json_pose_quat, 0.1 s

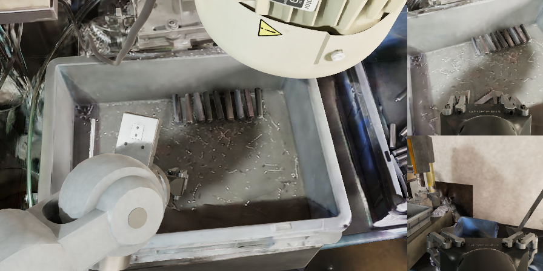R 304 -452 290, 88 38 -28, 39 -92 0, 102. L 457 254 38, 49 -9 -86, -23 -97 -3, 45. Camera 159 194 730, 46 -1 -89, -2 -100 0
{"right": {"position": [0.304, -0.452, 0.290], "rotation": [0.120, -0.784, -0.162, -0.588], "gripper": 0.102}, "left": {"position": [0.457, 0.254, 0.038], "rotation": [0.018, 0.959, -0.115, 0.260], "gripper": 0.045}}

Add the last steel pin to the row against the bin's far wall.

{"left": {"position": [0.444, 0.254, 0.037], "rotation": [0.026, 0.958, -0.127, 0.256], "gripper": 0.047}}
